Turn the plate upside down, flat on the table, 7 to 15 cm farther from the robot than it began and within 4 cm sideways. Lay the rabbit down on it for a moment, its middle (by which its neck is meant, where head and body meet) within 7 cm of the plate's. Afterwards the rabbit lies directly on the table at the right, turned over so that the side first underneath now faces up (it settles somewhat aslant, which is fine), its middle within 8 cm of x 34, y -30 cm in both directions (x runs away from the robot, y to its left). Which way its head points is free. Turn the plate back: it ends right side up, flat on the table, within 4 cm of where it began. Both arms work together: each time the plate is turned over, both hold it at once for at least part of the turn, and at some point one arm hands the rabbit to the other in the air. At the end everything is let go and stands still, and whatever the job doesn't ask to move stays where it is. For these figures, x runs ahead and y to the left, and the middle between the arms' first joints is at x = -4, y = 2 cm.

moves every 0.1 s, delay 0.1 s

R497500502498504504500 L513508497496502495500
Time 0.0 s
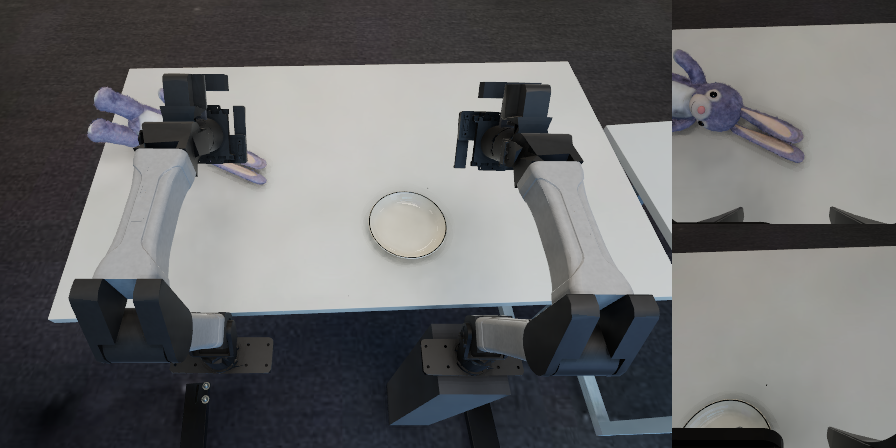C559 R573656382502567574600500498074 L448656385502568573600498498074

R494500504496508508500 L526516493492503490500
R495501504496508508500 L525516493492503490500
R495507504494509508500 L532523491489504488495
R494510503492510509500 L536530489486505486495
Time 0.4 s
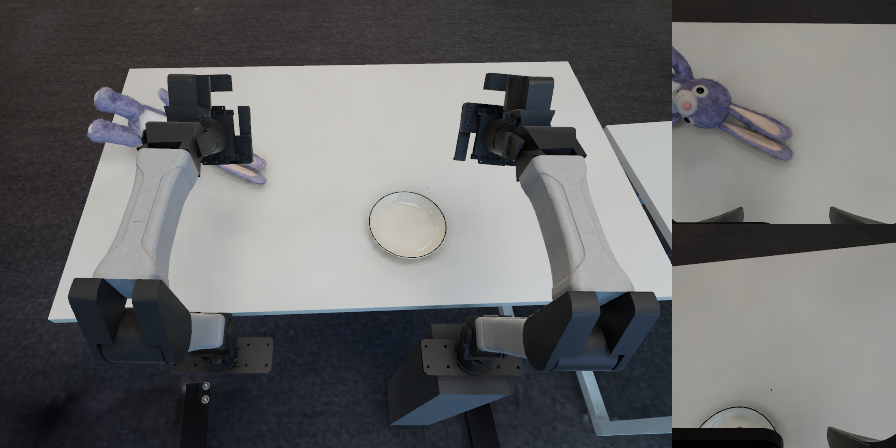C559 R572653383502567574599506492074 L453657384508569572600491497070

R493509504493510509500 L538534488485505486500
R493508505493510510495 L540538485483505486500
R492508504493510510495 L542542483482505485500
R492508505493510510500 L541544482481505486500
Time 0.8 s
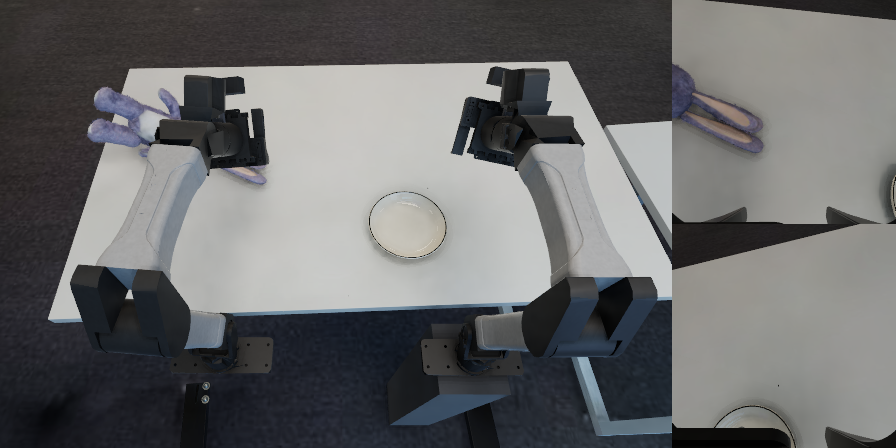C559 R570654384503571571598513483069 L463660383519572566598480493068

R492508505493510510500 L542545481481505486494
R492508505493511510500 L543543482482505486494
R492508505493510509500 L542541481483504486500
R492508505492511510500 L542542480482504486500
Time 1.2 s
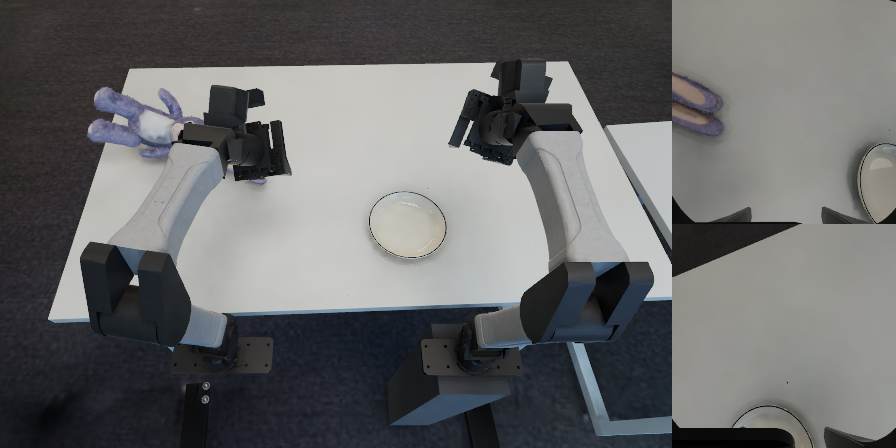C559 R568654386502574567594521473068 L475668380533575557594466491062

R492508505492511510500 L542542478481504486500
R492508505493510510500 L540541478481505486500
R491509505493510510500 L539541477480505486493
R490509504492511511500 L540541477480505486493
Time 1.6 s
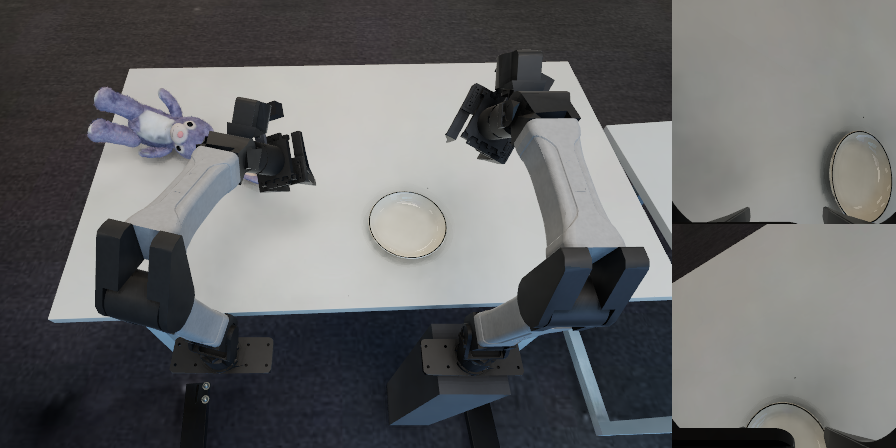C559 R567653387502578563589528463068 L487676378546575548587452491059

R491509504493510510500 L537539476481505487500
R490508505492511511494 L537540475479505487500
R489508505492511512494 L535539475479505486500
R489508506493509511500 L530535476480505488500
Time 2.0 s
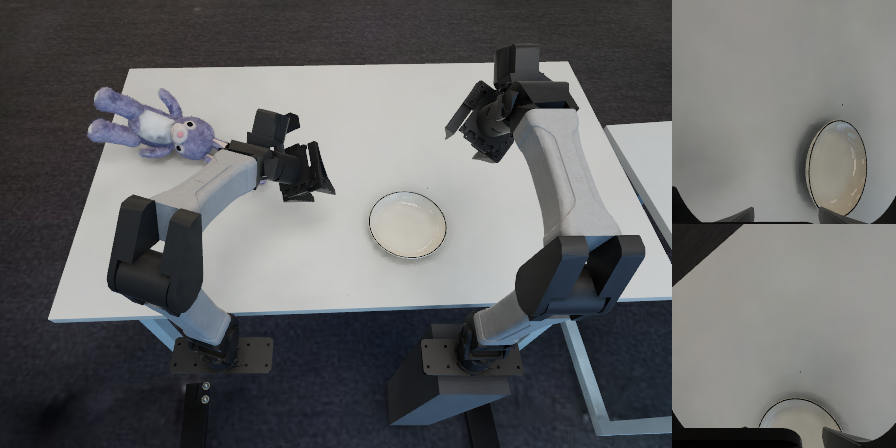C559 R565653389502581558580534450060 L501684377560571537578438493056

R488509505493508511500 L525533474480505489494
R489509503493508510500 L522529477481505490494
R490509503493507509500 L520528478482505490500
R490508503493506509500 L517528478483505492500
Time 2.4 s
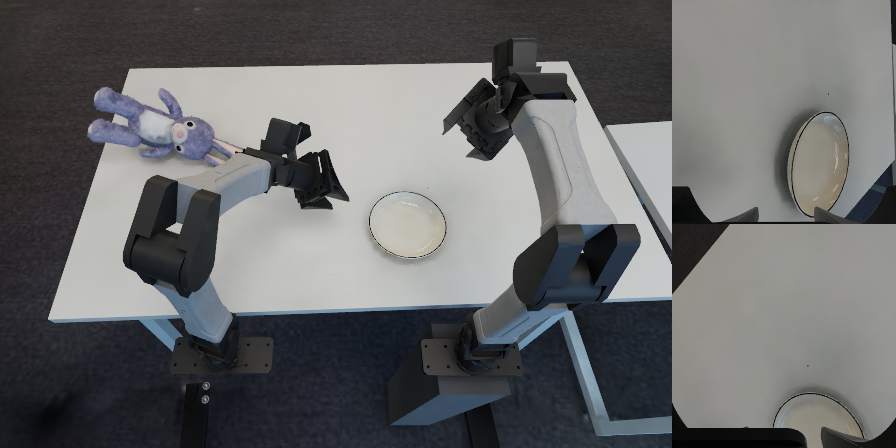C559 R563653390500583555573538443063 L508688376570566527570428497049

R492508502494504507500 L511523479486504495500
R492509502495504506500 L509522479486504495500
R493509501494504506500 L508522481487504495500
R493510502494505506500 L508524481486504495500
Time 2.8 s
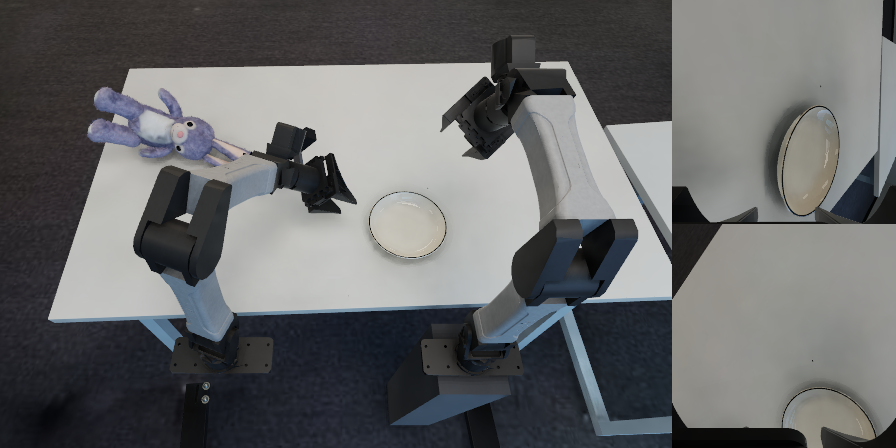C559 R562653390499584554568540439063 L512690375575562522564423499049

R492510502494504507500 L507524481486504495500
R492510502494504507500 L507522481486504495500
R492509502494504507500 L507522481486504495500
R494509501494503505500 L504520481488503497500
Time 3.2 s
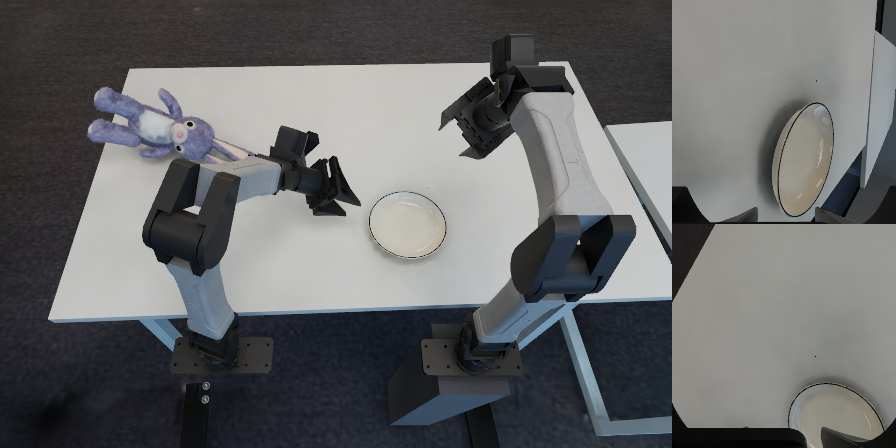C559 R561653391497585552564542435063 L514692375579559517560420501049

R495509500495502504500 L502518482489502499500
R496509500495501503500 L500516483491502500500
R497510500495501502500 L500517484492502501500
R497510500495500502500 L500518484492502501500
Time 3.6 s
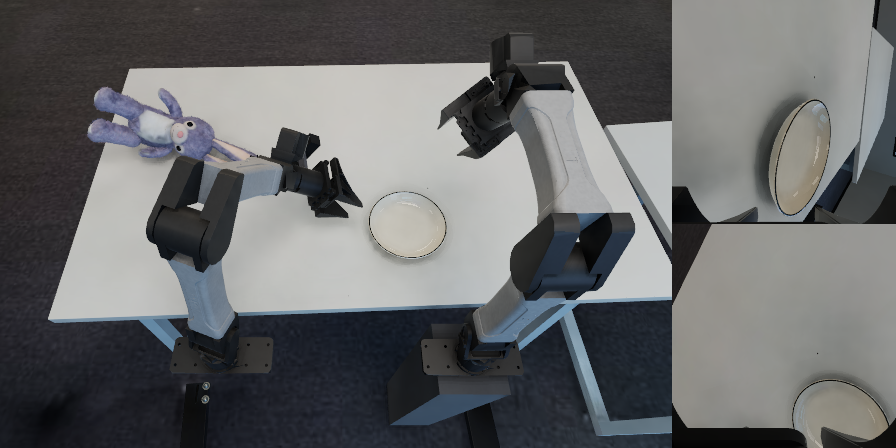C559 R560653391496586551561543433063 L515692374580557515558418503049

R497509500496500501500 L499518484492502501500
R498505500 L499516486493501501500
L499509492496501501500
L500503497
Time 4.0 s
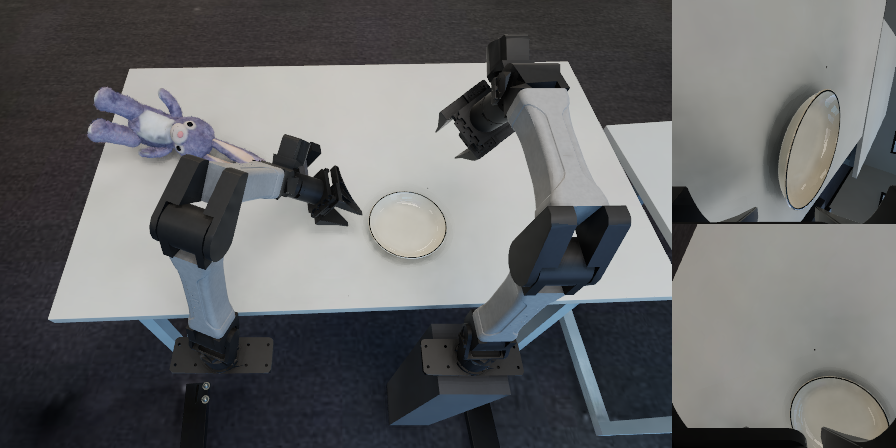C559 R560655391496588548560541432063 L515697370580559510558419508049

hold
hold
L508503500
L515506500500500499500
L525510501500500499493
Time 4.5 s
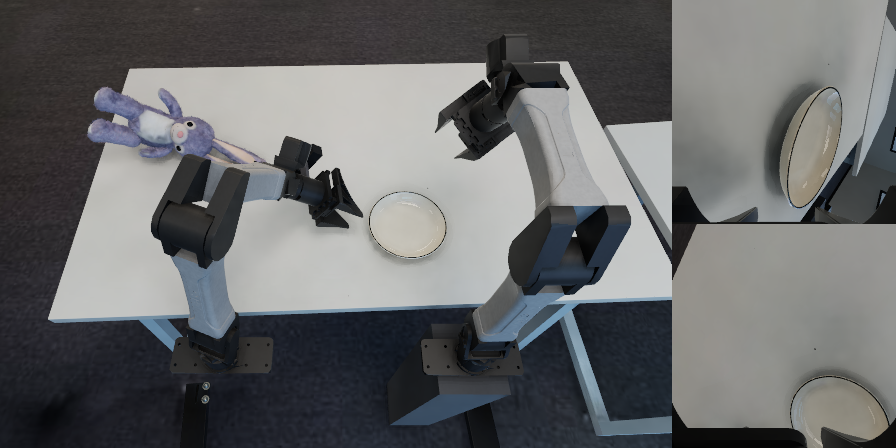C559 R560655391495588548561541432063 L516697370581558510558419507049

L526513502499498500494
L523512503498497501500
L519509507499496501496
L516506510500496501494
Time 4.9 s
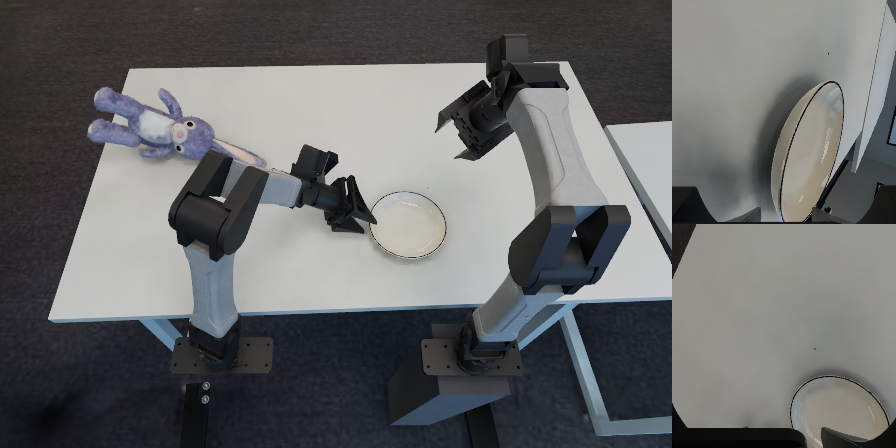C559 R560655391495588548561541432063 L525702368582557507557418507037

L514503512502496501500
L514500513503497501500
L512497515504497500500
L512496516504497500500
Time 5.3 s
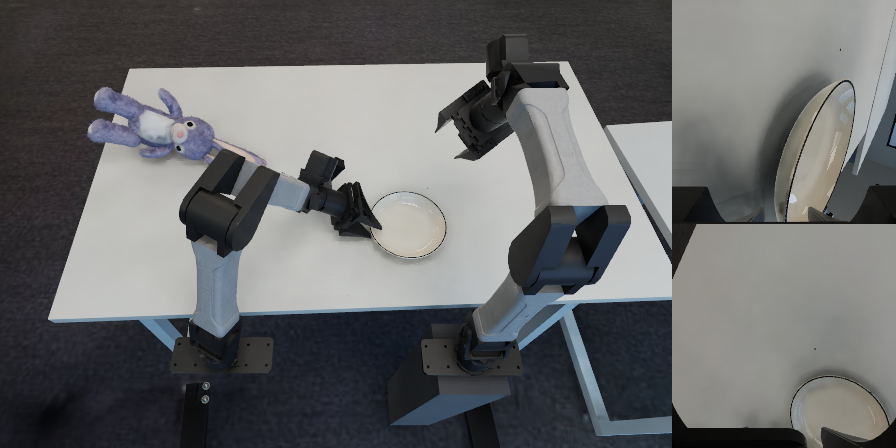C559 R560655391495588548561541432063 L529705367581558506557419509038

L511497515504497500500
L512497515504497500500
L512497514504497499500
L510496514504497499500
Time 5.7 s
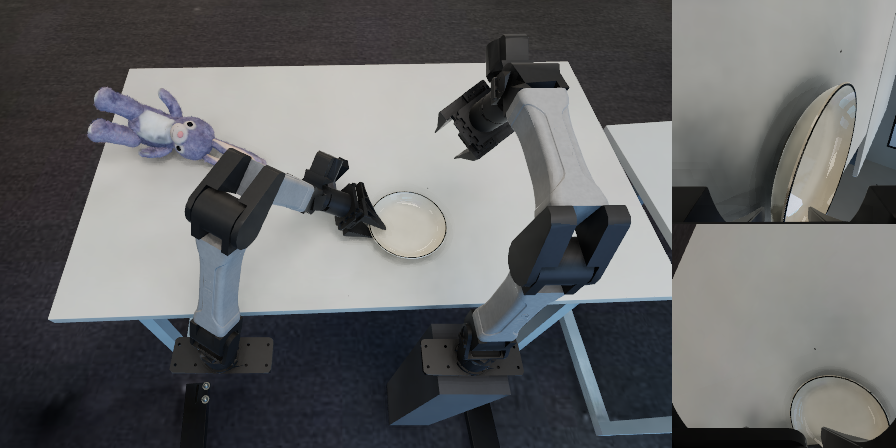C559 R560655391495588548561541432063 L531706368581558506557418509038

L507495514504497500500
L505494514504497500500
L505494514504498500500
L505494513504498500500
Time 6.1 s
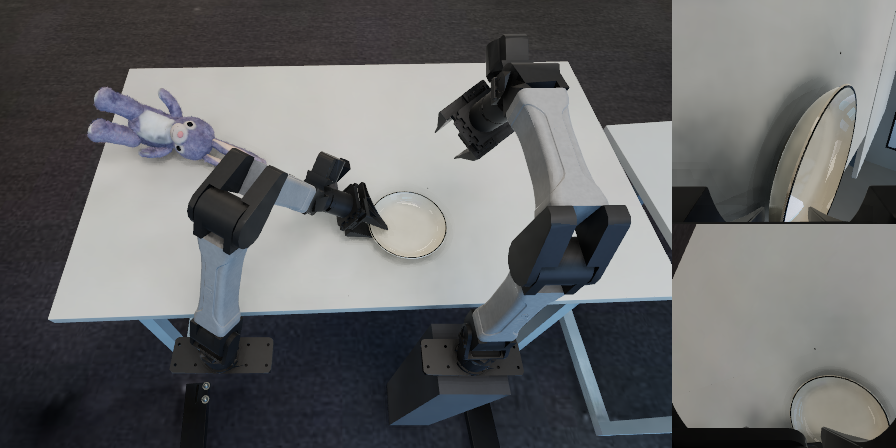C559 R560655391495588548561541432063 L532706368581558506557418510038

L505494513504498500500
L503495510503498500500
L502497506
L501498503
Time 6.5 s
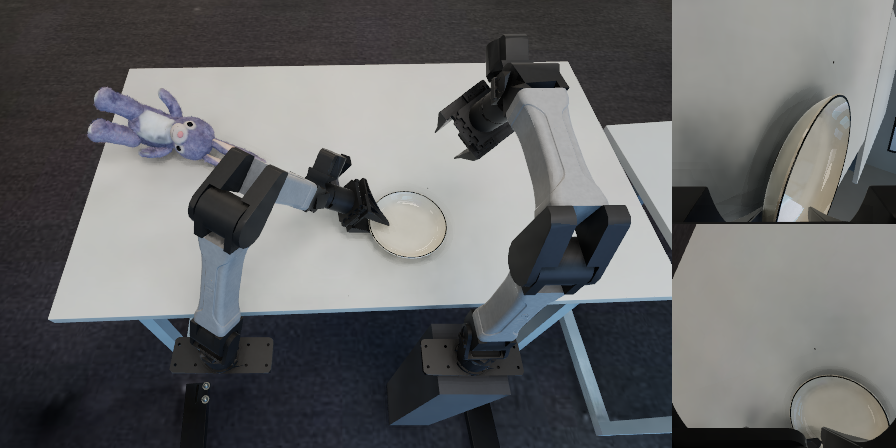C559 R560655391495588548561541432063 L532705371581558509557418508038

L501498502
L501498501
L501498501
hold
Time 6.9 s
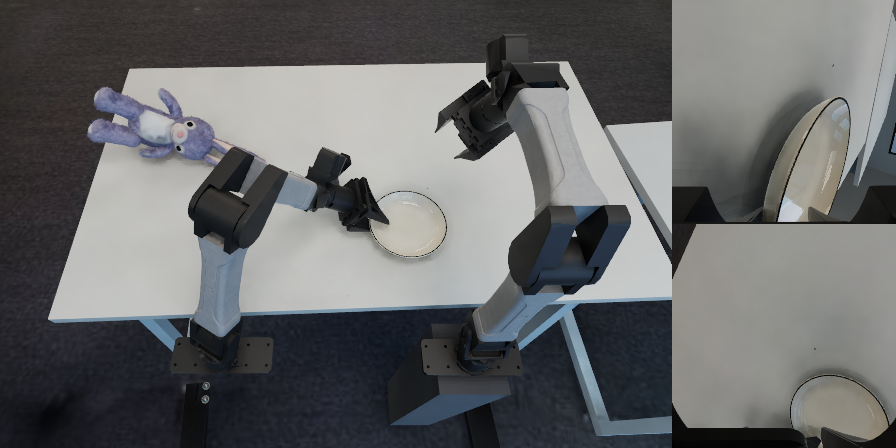C559 R560655391495588548561541432063 L533705371581558510557418508038

hold
hold
hold
L501502499500501500463
L503505499500501500463
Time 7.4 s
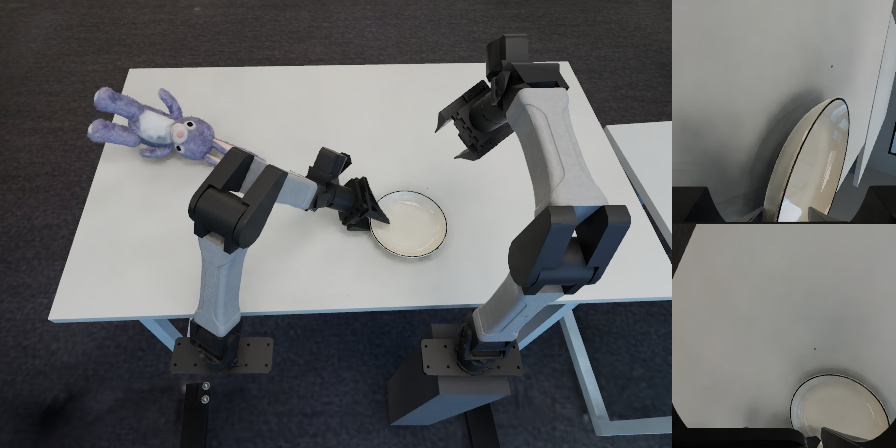C559 R560655391495588548561541432063 L533705371581558510557418508022

L504507500500501500478
L504504500501501499491
L504498500501501498492
L503497499501501498492
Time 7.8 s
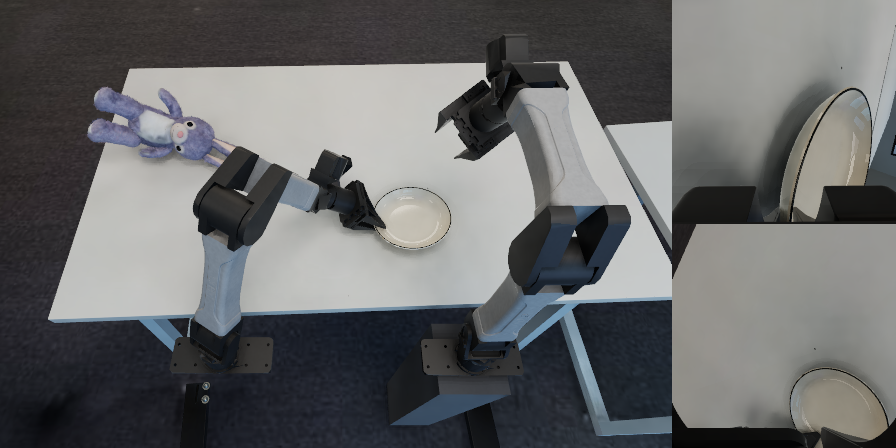C559 R560655391495588548561541432063 L533708372580559510558419509010

L503497499
L502497499
L502497498
L502497498
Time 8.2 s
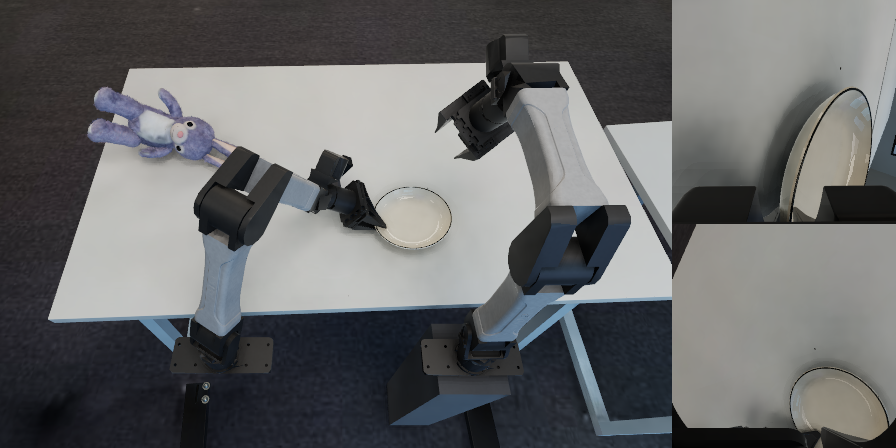C559 R560655391495588548561541432063 L533708372580559511558419508010

L502497498
L501497498
L500498499
L500498499
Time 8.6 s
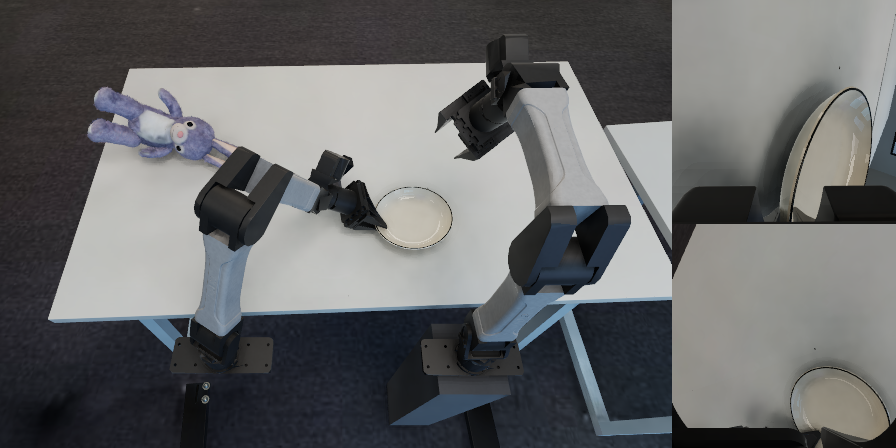C559 R560655391495588548561541432063 L534708372580558511558419508010

L500498498
L500498498
L500498498
L500498498
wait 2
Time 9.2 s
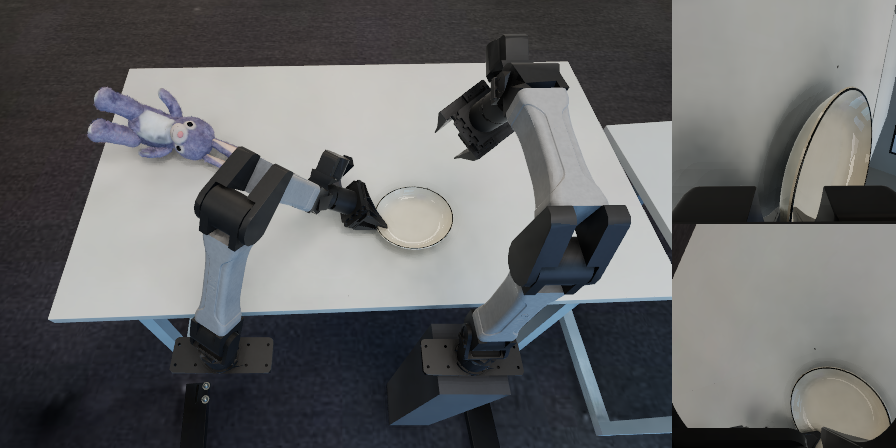C559 R560655391495588548561541432063 L534707372581558510557418508010

R498500501499503503500 L498489502502500501492
R496500502498505506500 L498478504504500502492
R494500504497508508500 L497473507512501504492
R492499505496509510500 L499467514522502505492
